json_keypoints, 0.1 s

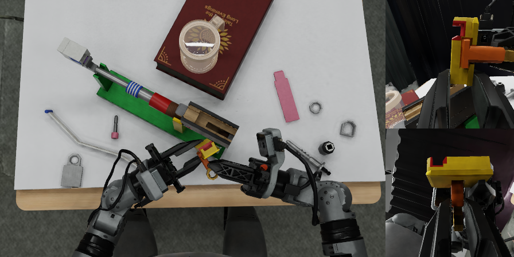R 196 -49 218, 28 94 22, 26 15 -95, 12. L 228 -29 205, 42 -87 25, -84 -47 -26, 18. Camera 125 -11 952, 18 -1 -98, -4 -100 0
{"right": {"points": [162.3, -160.9, 191.9, 191.5, -51.0, 233.3, 199.7, -46.4, 203.2]}, "left": {"points": [177.6, 76.1, 175.5, 211.5, -38.0, 200.3, 243.8, -19.8, 210.1]}}

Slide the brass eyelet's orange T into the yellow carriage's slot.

{"right": {"points": [162.9, -162.3, 192.0, 193.5, -51.5, 227.8, 198.7, -48.6, 208.7]}, "left": {"points": [177.6, 76.2, 175.3, 219.2, -33.5, 202.4, 236.1, -24.0, 207.5]}}
